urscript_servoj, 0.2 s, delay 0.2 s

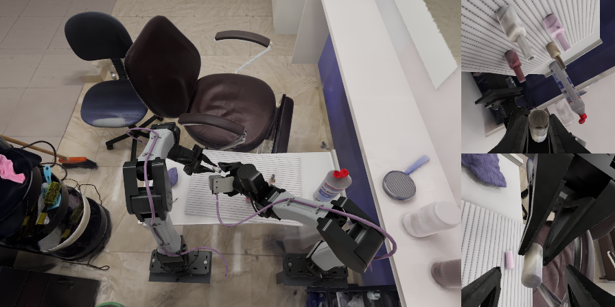R joints 48 88 38 25 -1 -60, 287 96 158, 59 68 -43, 63 -5 78, 50. L joints 6 108 76 -75 52 -36, 302 126 153, -9 -81 -58, 79 -41 44, 16. Camera -82 35 974, 47 3 -88, 3 -100 -2
servoj([0.8456, 1.5436, 0.6646, 0.4334, -0.0151, -1.0441]) # right
rq_move(114) # right
servoj([0.1048, 1.8818, 1.3262, -1.3028, 0.9154, -0.6325]) # left
rq_move(210) # left

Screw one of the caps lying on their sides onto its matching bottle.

servoj([0.8568, 1.5427, 0.6646, 0.4400, -0.0036, -1.0411]) # right
rq_move(112) # right
rq_move(255) # left
